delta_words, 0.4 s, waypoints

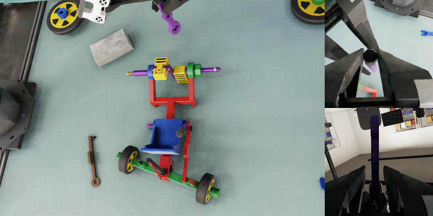R -114 416 355, -56 25 -79, 75 -24 -61, 18. L -130 381 355, 81 58 -2, 11 -19 -98, 13. Camera 707, -25 89 37, 96 27 0

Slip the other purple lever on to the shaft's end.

R right 5 up 3 away 6 open 1 L left 1 down 2 away 1 tipaway 0 close 12
